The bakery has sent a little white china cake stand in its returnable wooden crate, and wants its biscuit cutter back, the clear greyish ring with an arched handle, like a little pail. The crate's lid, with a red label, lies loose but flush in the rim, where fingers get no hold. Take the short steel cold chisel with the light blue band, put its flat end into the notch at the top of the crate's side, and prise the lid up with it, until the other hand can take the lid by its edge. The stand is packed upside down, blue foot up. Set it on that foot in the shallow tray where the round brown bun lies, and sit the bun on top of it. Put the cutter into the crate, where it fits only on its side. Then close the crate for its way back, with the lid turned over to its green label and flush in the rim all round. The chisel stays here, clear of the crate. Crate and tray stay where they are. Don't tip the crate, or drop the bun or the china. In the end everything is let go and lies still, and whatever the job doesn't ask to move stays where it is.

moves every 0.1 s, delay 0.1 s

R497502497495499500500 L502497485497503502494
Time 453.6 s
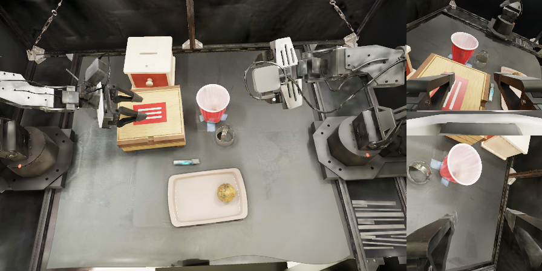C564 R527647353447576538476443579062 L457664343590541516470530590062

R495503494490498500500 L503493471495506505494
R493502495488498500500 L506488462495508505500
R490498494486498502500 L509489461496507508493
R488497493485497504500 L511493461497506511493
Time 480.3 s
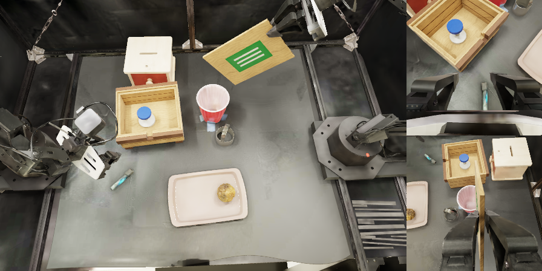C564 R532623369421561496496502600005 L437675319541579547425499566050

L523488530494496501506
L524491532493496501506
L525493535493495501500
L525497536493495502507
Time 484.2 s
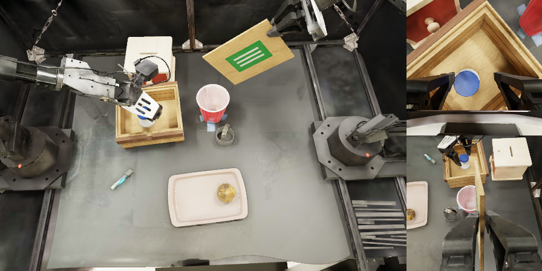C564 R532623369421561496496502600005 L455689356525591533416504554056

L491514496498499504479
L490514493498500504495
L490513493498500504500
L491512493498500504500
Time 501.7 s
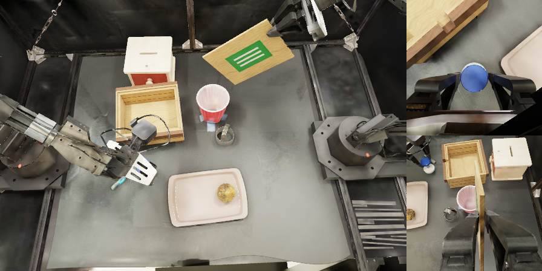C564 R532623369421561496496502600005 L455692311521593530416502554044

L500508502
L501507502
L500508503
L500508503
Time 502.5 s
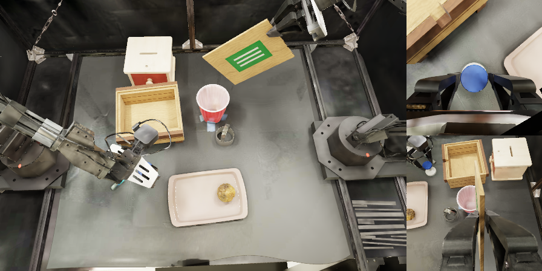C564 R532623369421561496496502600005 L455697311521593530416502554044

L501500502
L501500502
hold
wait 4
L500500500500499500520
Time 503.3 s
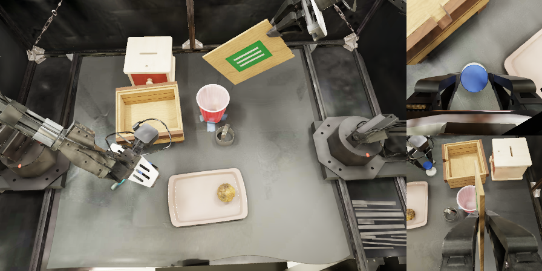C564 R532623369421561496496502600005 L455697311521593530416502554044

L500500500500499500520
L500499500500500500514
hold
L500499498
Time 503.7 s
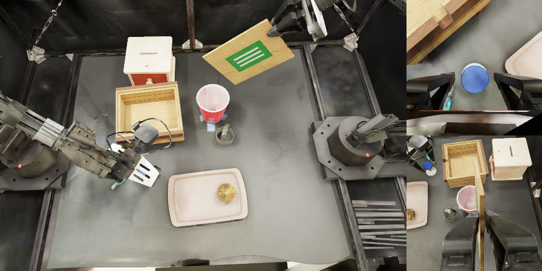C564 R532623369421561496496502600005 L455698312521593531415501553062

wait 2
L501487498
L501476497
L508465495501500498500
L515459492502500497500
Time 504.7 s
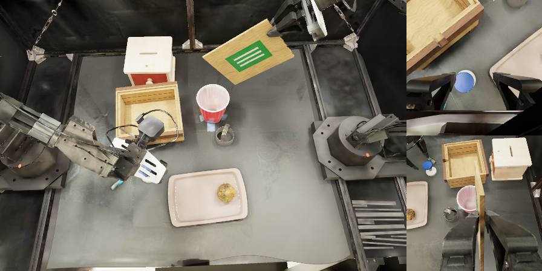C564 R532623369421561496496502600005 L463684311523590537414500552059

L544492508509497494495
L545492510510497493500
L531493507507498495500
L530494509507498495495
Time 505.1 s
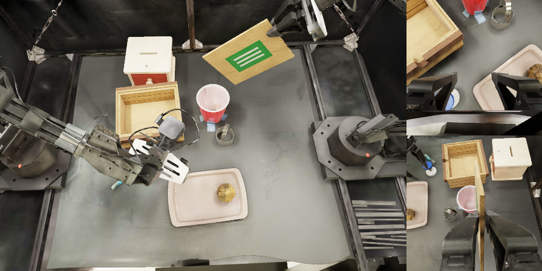C564 R532623369421561496496502600005 L477683314526584547413499549054

L536494512509498494495
L542493514511497492500
L529493510507498494500
L529494512508498494493
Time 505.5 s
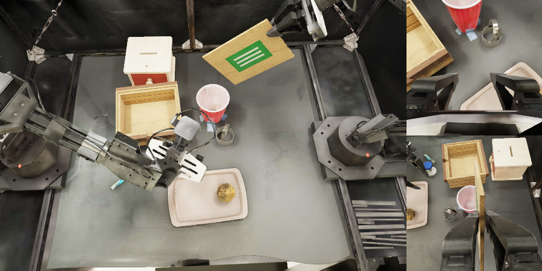C564 R532623369421561496496502600005 L488682318529577556412499547050

L535494515511497492493
L538495518512497492500
L538496522514497491494
L537497526515496490494
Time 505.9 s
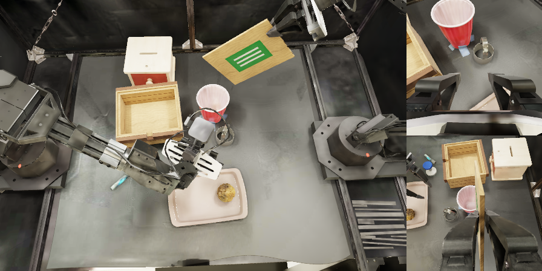C564 R532623369421561496496502600005 L498682323532568567410499544042

L529497522513497491500
L524499525513497491494
L522500526513497491494
L518500523511497492500
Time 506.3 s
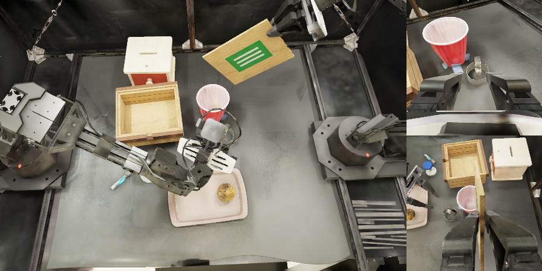C564 R532623369421561496496502600005 L507685332534553578408499540034

L514501519507498494500
L512501515504499496500
L509502512502500497500
L508499509501500497500
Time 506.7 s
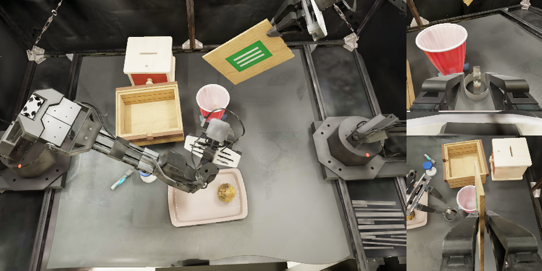C564 R532623369421561496496502600005 L511688338534545583407500538032

L507498507
L506499505
L507498506
L507498506
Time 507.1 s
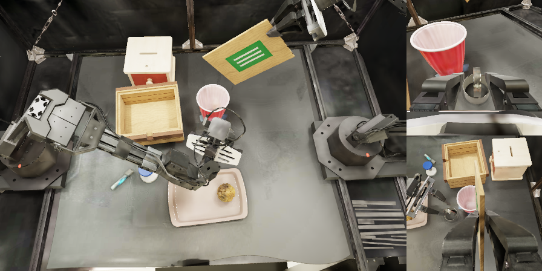C564 R532623369421561496496502600005 L512691341534544583407499538032

L506498507
L506498506
L506496504
L506493503
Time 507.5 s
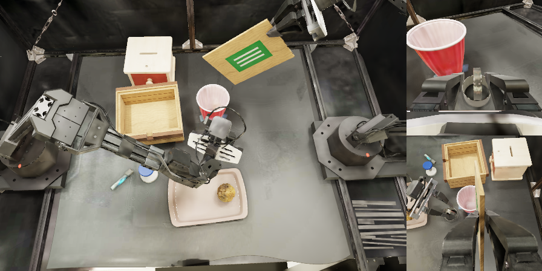C564 R532623369421561496496502600005 L512693343534544583407499538032

L505492502
L504492501
L504492500
L504492501
L503493500
L502494500
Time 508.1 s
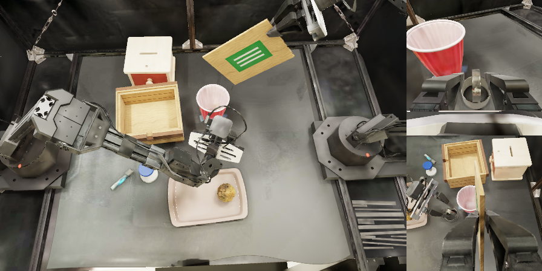C564 R532623369421561496496502600005 L513693343534544583408500538032

L502495500
L502495500
L501496500
L500497501
L500497501
L500497500
hold
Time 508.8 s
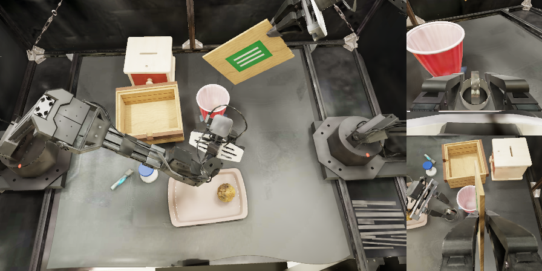C564 R532623369421561496496502600005 L513692343535543583407501538032

hold
hold
hold
hold
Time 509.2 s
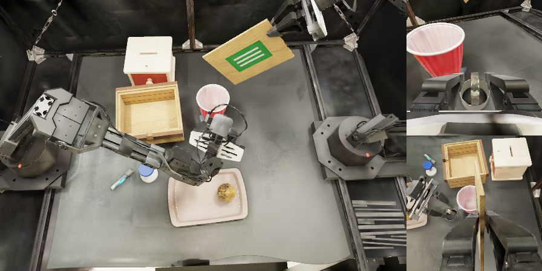C564 R532623369421561496496502600005 L514691343535543583407502538032

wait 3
L500501500500500500468
L500501500500500500468
L500501500500500500483
L500501500500500500489
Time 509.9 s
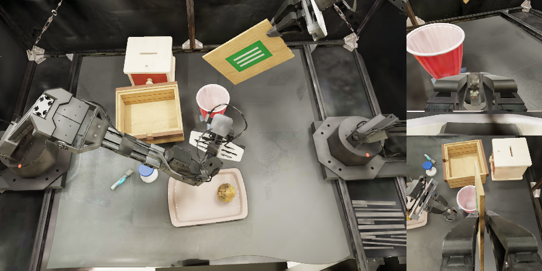C564 R532623369421561496496502600005 L514691343535543583407502538012

L500501500500500500489
L500501500500500500489
L499487499499500501490
L499473498
L496454494493499502490
L495444490488499503490
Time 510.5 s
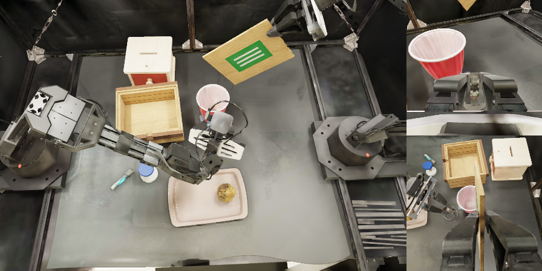C564 R532623369421561496496502600005 L513686343534545583407501538012

L488439488484498503490
L481440490482498504490
L470447493480498505490
L463453498479497505490
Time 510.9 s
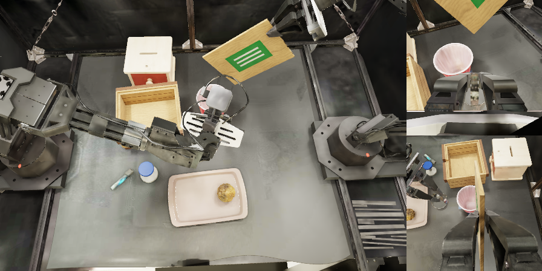C564 R532623369421561496496502600005 L507666340529561574407501536012

L461467502480497505490
L460482505482498506490
L465491504485499506490
L465497506485499506490
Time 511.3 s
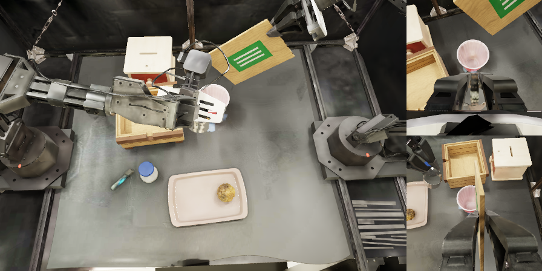C564 R532623369421561496496502600005 L494653341524577559405505532012

L463502508484499506490
L466504508486499506490
L467508510486499506490
L466512511484499506490
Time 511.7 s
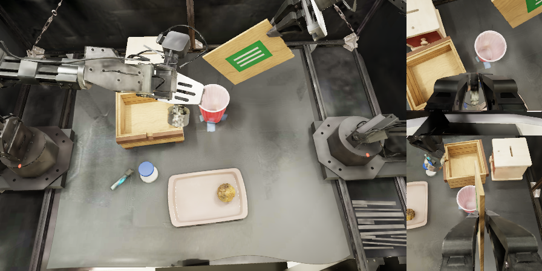C564 R532623369421561496496502600005 L481652344519587545405505529012

L471513510486499506490
L472517512485499506490
L471523512483499507490
L477521510486499505490
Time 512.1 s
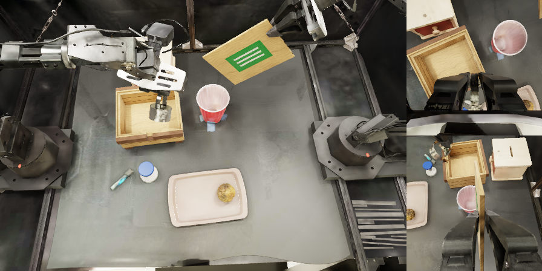C564 R532623369421561496496502600005 L469655348513595529404505527012

L479524512485498505490
L479529511482499506490
L484525509485499506490
L486529510484498506490
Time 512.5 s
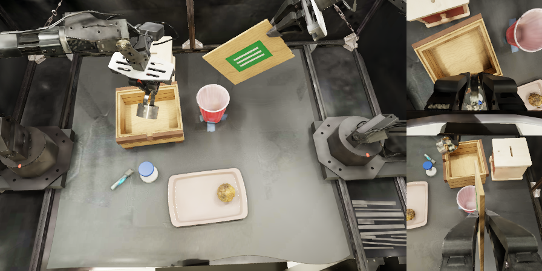C564 R532623369421561496496502600005 L461661353508599512403504524012

L488537508481499507490
L491533506485499507490
L493536505484498507490
L495542502481499508490
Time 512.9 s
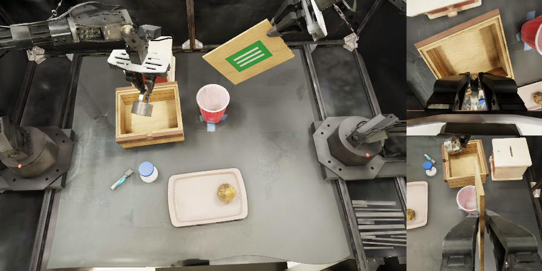C564 R532623369421561496496502600005 L456668357503600495403504522012

L497534501485499506490
L498534501489498505490
L501536497490499504490
L502534496491500503490
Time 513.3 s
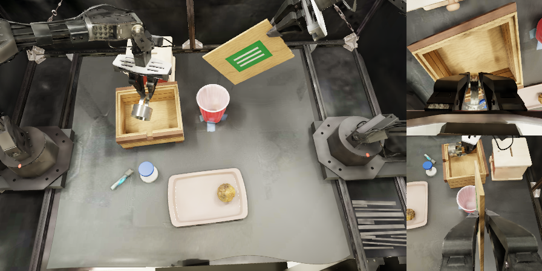C564 R532623369421561496496502600005 L455678359497598481402501520012

L501532497494500502490
L500529497497499502490
L500527496497499502490
L500524496497500502490
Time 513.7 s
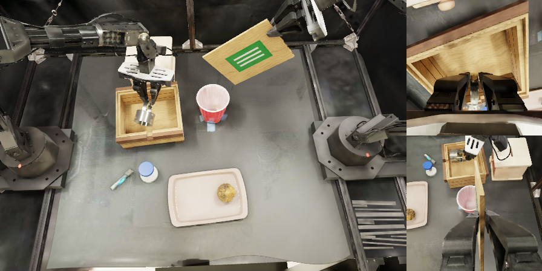C564 R532623369421561496496502600005 L455686359497597477402501520012

L500522496497500502490
L500518496
L499517496
L499517496
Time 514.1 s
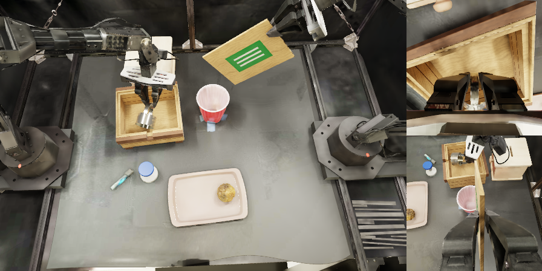C564 R532623369421561496496502600005 L455690359496597477402501520012

L499518496
L499519496
L500516496
L500513496
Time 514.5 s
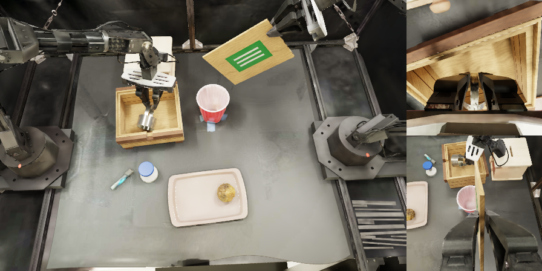C564 R532623369421561496496502600005 L455692359496597477402501520012

L499511496
L499510496
L499510496
L499507497
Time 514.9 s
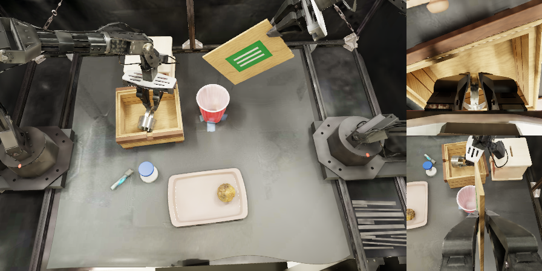C564 R532623369421561496496502600005 L455694358496597476402501520012

L500504498
L499502499
hold
hold
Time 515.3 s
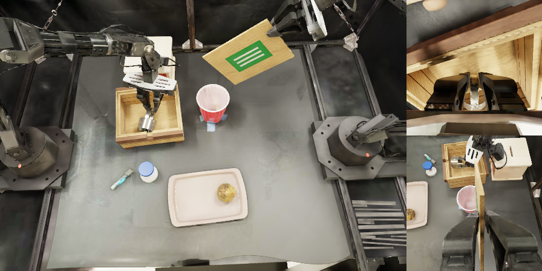C564 R532623369421561496496502600005 L455695358495597475402500520012

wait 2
L500500501500500500515
L500500501500500500515
L500500501500500500512
hold
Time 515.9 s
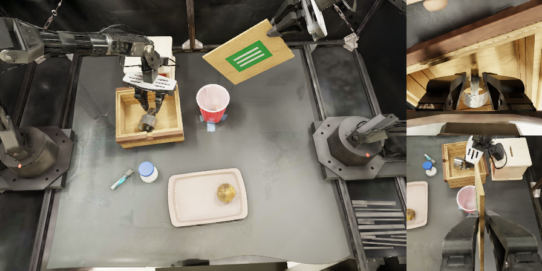C564 R532623369421561496496502600005 L455695358495597474402500520025

hold
hold
hold
L501491502
L502482504
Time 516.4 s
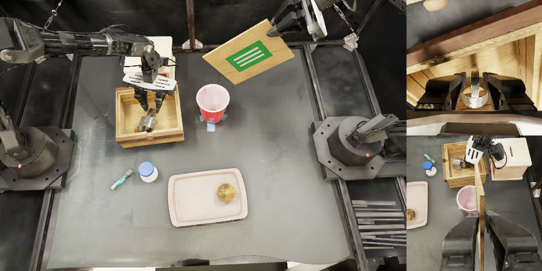C564 R532623369421561496496502600005 L455695358495596474402500520026

L503469504
L505459505
L505453504502499497500
L504452504502499497500
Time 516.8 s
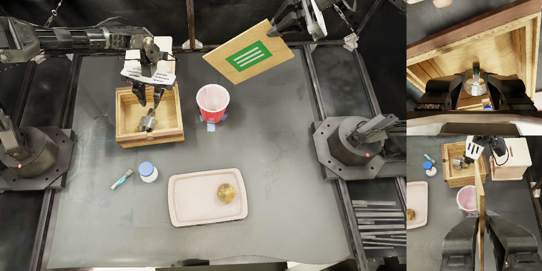C564 R532623369421561496496502600005 L454687358493596473402499521026

L504466504502499498500
L503480504502499498500
L503489503
L504491503502499497500
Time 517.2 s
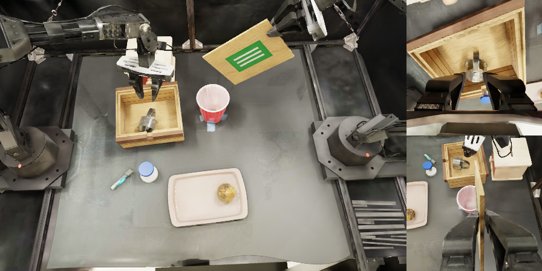C564 R532623369421561496496502600005 L454679358493596473402499521026

L504491503502499497500
L504492503502499498500
L503494502
L501496501
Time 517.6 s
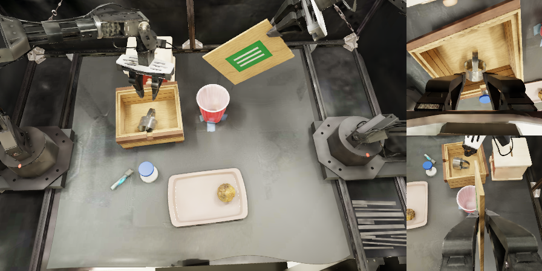C564 R532623369421561496496502600005 L455678359494596474402500520026

L501498500
hold
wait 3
L500498485501506499506
L500496471502512498506
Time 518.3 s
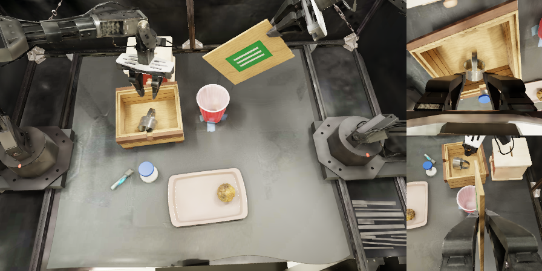C564 R532623369421561496496502600005 L455676359495597475402500520027

L500496466502513498500
R492498501495502503495 L499498461501515499507
R484496499490504507495 L497499461502516499507
R482495499490505507495 L496499465502514499500
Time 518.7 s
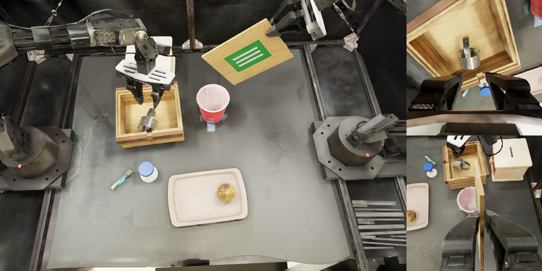C564 R530623370420560495498505600005 L457674348495598479406503534036

R479496498488505507495 L497499463502515499506
R475499497485504507495 L497499461502516499506
R478501498487503506495 L497500466501515499500
R474501497485503506495 L496503464502516499507
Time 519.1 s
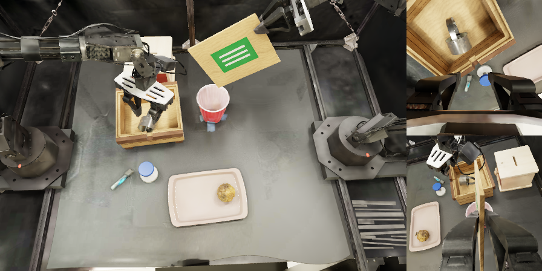C564 R523621370415552492503519598005 L457671336495598483413505550043

R468502497482504507495 L495504462503518499506
R476502496487503505495 L495504471502514500500
R474502496486503504495 L494506471502515500500
R469504497482504504495 L494509471502517499500
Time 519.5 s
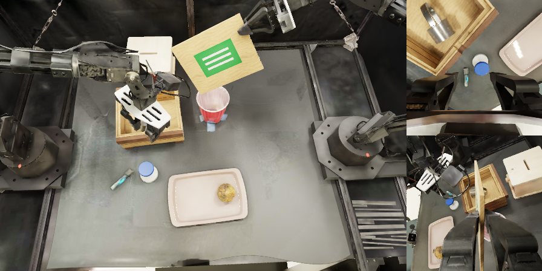C564 R514623369411545488506537593005 L458670324495599486423505564049

R462506496479505505495 L493511465503521498506
R460504496480505505495 L493511463504522498506
R460505497480505504495 L492515469504521498511
R460506497480505503495 L492518474504521499508
